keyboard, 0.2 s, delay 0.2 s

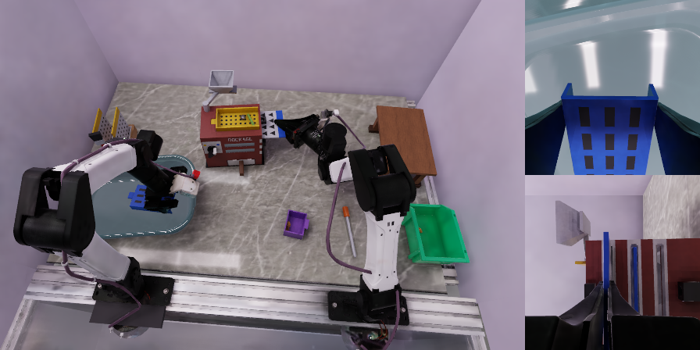R 58 715 593, -65 1 76, 0 100 -1, 4. L -276 819 383, 35 94 -6, -10 -2 -99, 74. Camera 849, 1 87 50, 100 -1 0

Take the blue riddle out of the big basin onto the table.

R> d1 x4 L> r13 x41
